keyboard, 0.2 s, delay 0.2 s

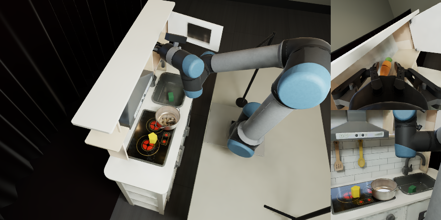R -57 615 801, -56 25 79, 79 46 41, 50. Camera 927, 0 82 58, 100 0 0

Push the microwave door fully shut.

> d29 r3 w10 i1 q2 l11
